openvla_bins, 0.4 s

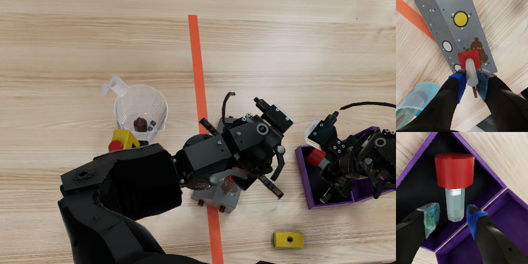R 259 72 947, -11 19 98, 64 -74 22, 28. L 60 60 826, -5 24 97, 72 68 -13, 10. Camera 865, 18 -38 -91

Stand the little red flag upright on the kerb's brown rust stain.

128 128 128 128 128 128 76 130 135 134 128 128 128 0
